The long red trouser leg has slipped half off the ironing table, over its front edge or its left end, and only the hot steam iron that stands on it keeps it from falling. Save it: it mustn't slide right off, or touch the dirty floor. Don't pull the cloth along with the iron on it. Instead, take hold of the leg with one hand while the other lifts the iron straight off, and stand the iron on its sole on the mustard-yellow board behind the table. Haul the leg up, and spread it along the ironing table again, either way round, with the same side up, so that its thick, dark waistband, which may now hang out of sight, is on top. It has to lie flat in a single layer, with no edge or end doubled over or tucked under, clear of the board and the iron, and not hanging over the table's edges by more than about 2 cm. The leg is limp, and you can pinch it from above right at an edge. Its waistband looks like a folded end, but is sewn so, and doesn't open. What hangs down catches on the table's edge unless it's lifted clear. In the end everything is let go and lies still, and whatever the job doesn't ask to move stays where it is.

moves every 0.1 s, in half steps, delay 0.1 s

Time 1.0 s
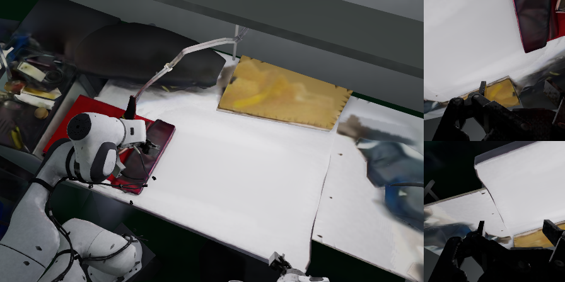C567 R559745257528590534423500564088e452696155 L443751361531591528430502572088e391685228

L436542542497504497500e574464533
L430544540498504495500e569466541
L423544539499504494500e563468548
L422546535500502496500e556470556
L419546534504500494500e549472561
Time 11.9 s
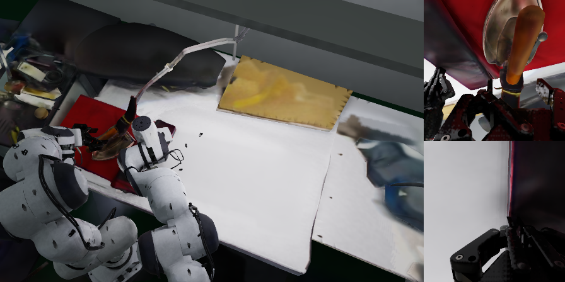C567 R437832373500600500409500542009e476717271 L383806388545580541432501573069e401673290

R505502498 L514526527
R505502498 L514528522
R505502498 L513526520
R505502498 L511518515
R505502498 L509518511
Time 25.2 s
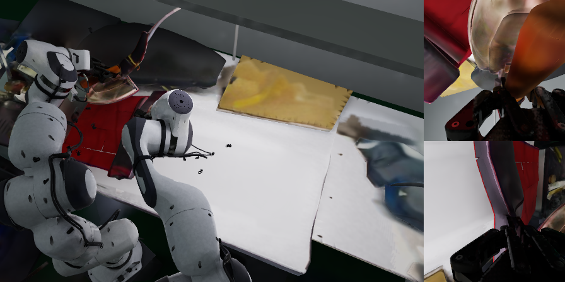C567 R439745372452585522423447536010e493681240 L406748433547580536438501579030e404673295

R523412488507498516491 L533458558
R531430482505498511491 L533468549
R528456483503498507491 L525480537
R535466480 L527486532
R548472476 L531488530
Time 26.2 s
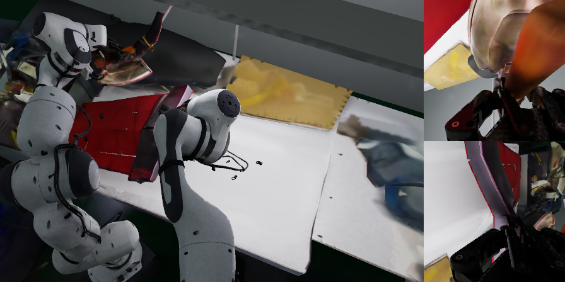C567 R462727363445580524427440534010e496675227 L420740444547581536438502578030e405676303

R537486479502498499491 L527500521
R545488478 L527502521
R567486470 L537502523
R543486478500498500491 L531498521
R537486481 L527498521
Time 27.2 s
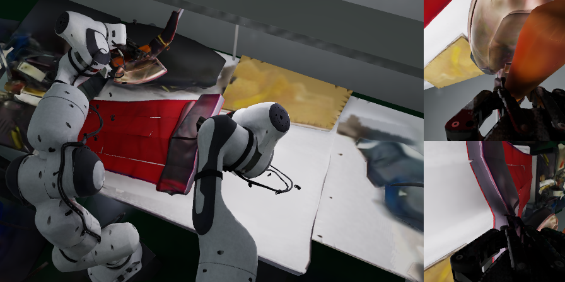C567 R489725352446581523426441533010e498672219 L434742448547581536437502578030e407677305

R569488469499500498491 L541500523504498500490
R541488479 L533500520
R532496483 L532502518
R546504480501498497491 L536504517
R568506471 L552506518
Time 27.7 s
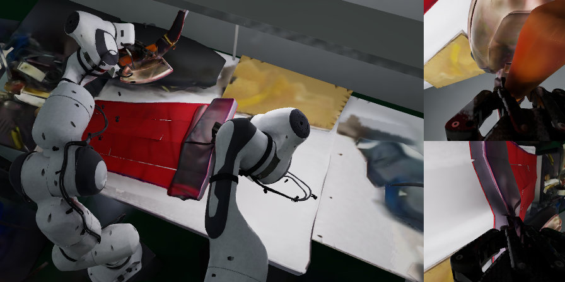C567 R502725347448582523425443534009e499672218 L440743449546581536437501578030e408678307

R538498483 L543502518
R528504485500498496491 L538504516
R540516482499498492491 L540506517504496498490
R563522474499498492491 L562512516
R536510484 L550508515
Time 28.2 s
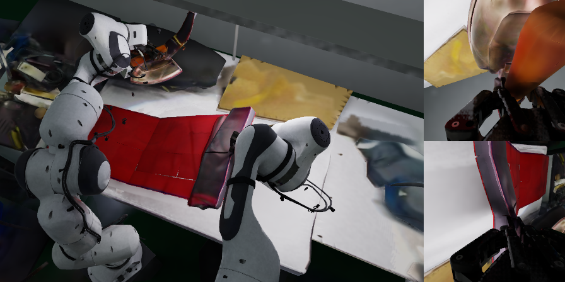C567 R516729341451584521423446535009e501672217 L451746450546581536436501577030e410679308

R529514487498498496491 L543506513
R539524485497498493491 L544508515
R556532479499498492491 L570514515
R534518489 L559510513
R533518490500500496491 L549508515
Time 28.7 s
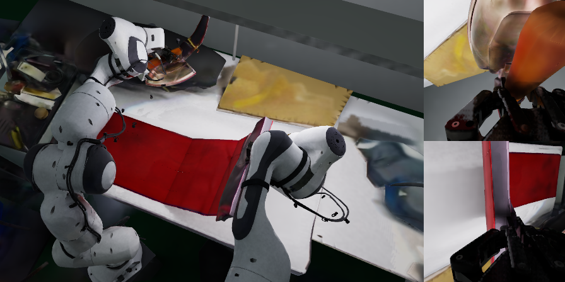C567 R528736336455587519420451535009e503672217 L464750450546581536436502577030e413680311

R542524486499500492491 L547506516
R559534480499500492491 L572514514
R535520491 L562510512
R533518492500498496491 L551508512
R543524487499498492491 L549508515
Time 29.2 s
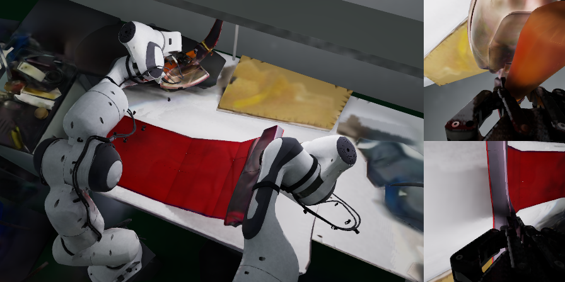C567 R539744332459590517418456537009e505673218 L476754450546581536436502577030e417682314

R559534480497498493491 L574514513
R536520488 L564510511
R533520490500498496491 L552506514
R540526486499500492491 L549506515504498500490
R555540482499500492491 L574514513
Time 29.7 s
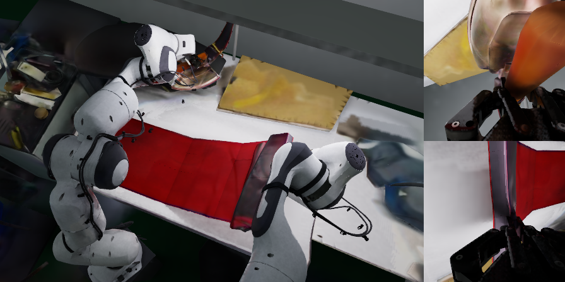C567 R551751327464592515416461537009e507673219 L488758451545581537436501576030e420685317

R533524492 L565512508
R528524494499498494491 L553508511
R534532489499498492491 L549506515
R548550485498500490491 L574514513
R532530492 L565510508
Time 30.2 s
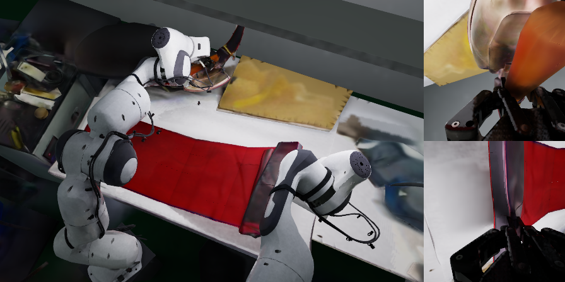C567 R562762323470595512414467538009e510674221 L501762451545582537435501576030e425689321

R523526496499498494491 L555508510505498498490
R526536495499498492491 L550506515
R539558489498500490491 L576514512
R526538495 L567512507
R523530496499498494491 L549512511
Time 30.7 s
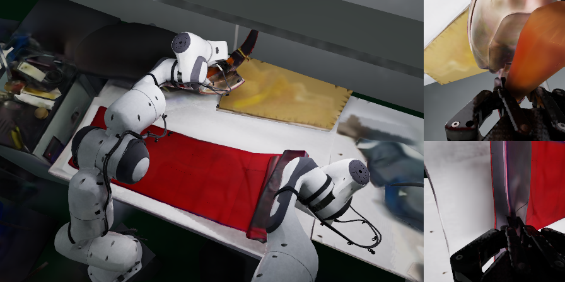C567 R570774319476596510412474539009e513676224 L516767451545581537435502576030e432694325

R528538494499498492491 L540512515
R537562490498500490491 L563520513
R524542496499500494491 L561518508
R523530496499498494491 L545518513
R530536493499498492491 L532522518
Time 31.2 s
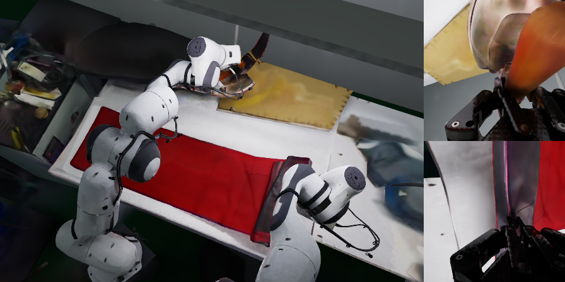C567 R577786317481598507410480539009e516678227 L527773452545581537434502576030e438701329

R540560491498500490491 L545532517
R525542497499500494491 L548526509
R522532499499500494491 L539524513
R528538494497498493491 L526528519
R537562490496500491491 L531546521
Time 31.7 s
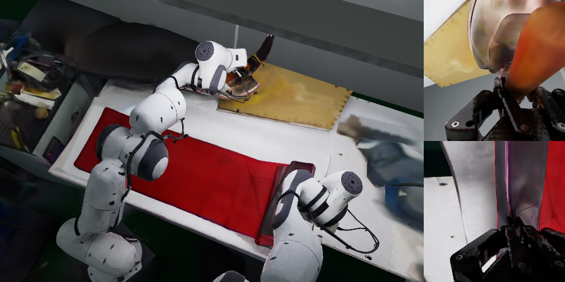C567 R584798314487599505409487540009e520681230 L533780454545581538434501575030e442708332

R525542497499500494491 L533536514
R520534500499498494491 L531532515
R521540497499498492491 L524536520
R528560494498500490491 L528552523
R525564497499500492491 L534566522
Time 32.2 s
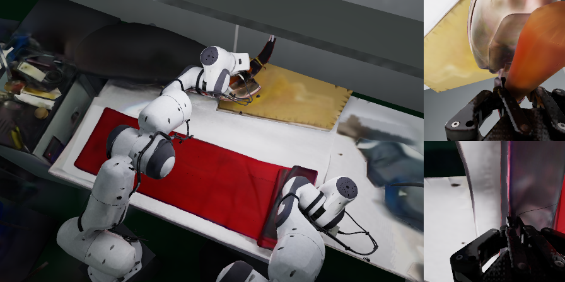C567 R592812311494600502409494540009e524685235 L537792457544581537434501575030e446718336

R518550501 L534554522
R516544502498500496491 L529542520
R511524504 L519524513
R507516506 L519520509
R505514506501498497491 L519518509
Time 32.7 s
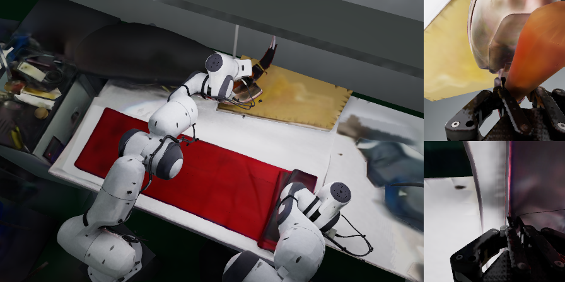C567 R595824309497600500408498540009e529691240 L541805461544581538434501575030e450732339

R507522506 L520524511
R507520506 L518526510
R504510505 L516516506
R504508505501500497491 L516508506
R504510505 L515510504
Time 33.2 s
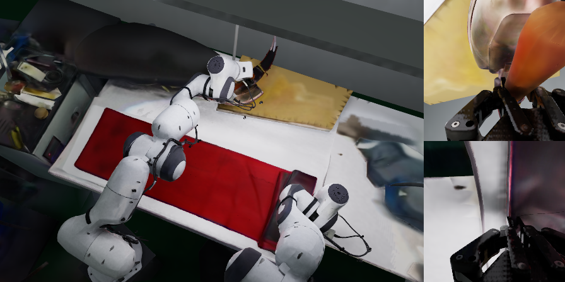C567 R596829309498600500408499540009e530693242 L542810462545581538434501575030e452739340

R504512505 L516514506
R504510505 L516516506
R504504505 L515508504
R505500506 L512502501
R503498507 L509500500
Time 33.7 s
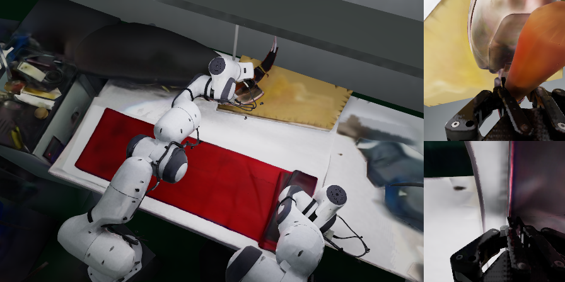C567 R596832309499600500408499540009e531694243 L544812463545581538434501575030e453745340

R502498505 L509500500
R502498505 L509500500
R502498505 L509500500
R502498505 L509500500
L504502500
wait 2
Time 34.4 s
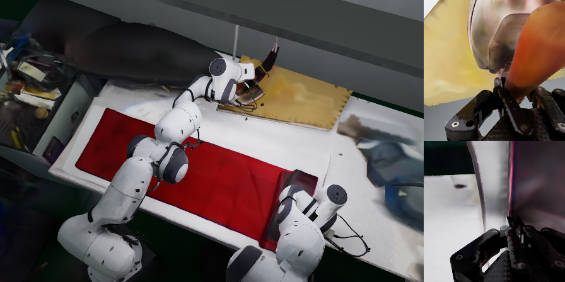C567 R597832310499600500408499540009e531694243 L545812463545580539435500576030e453745340

hold
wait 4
L504502500503498497490
L511506500505498496490
L515510500506500493490
L510506498
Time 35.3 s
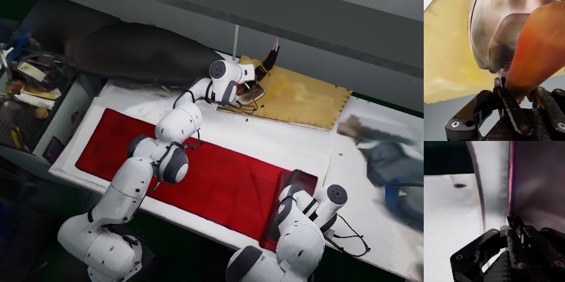C567 R597831310499600500408499540009e531694243 L546813464547578541434500575030e453745340

L507502501504500494490
L507502501504500494490
L513508499506500493490
L510508498
L509504500505500496490
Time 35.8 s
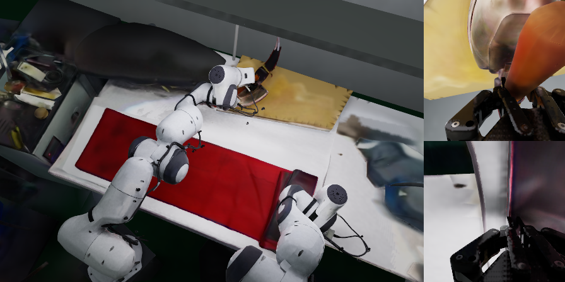C567 R597831310499600500408499540009e531694243 L548815464550575544434500575030e454747340

L509504500504500494490
L513506501507500492490
L510506498505500496490
L505508498
L501512497
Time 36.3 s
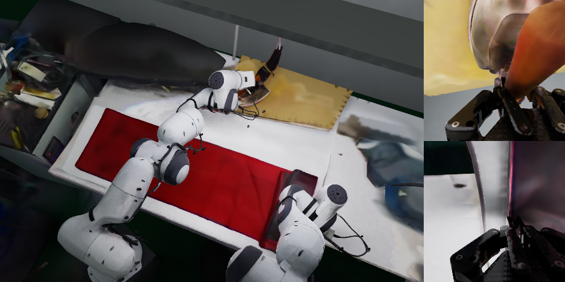C567 R597831310499600500408499540009e531694243 L550816464553571547434500575030e454750339

L501512497
L501518497
L498522496
L498524496
L498528495
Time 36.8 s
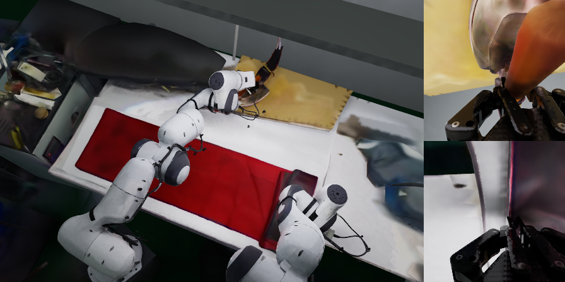C567 R597831310499600500408499540009e531694243 L551816464554570547434499575030e455751339

L496534495
L496534495
L500500500500500500490
L500500500
hold
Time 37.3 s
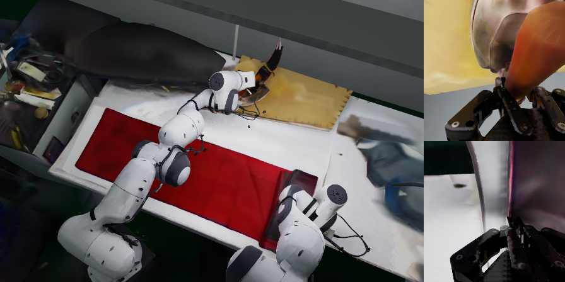C567 R597831310499600500408499540009e531694243 L551816465554569548434500575030e455753339

hold
R500500500500500500535 L502502499500500500535
R500500500500500500535 L502502499500500500535
R500500500500500500534 L502502499500500500535
R500500500500500500525 L495530489495502504528
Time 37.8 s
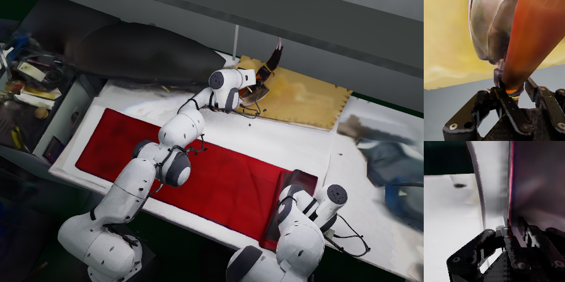C567 R597831310499600500408499540024e531694243 L552813466555568549434499575042e455753339

R500500500500500500516 L491526495498498501519
R500500500500500500508 L498508496500500500511
L503502497
hold
L497506499
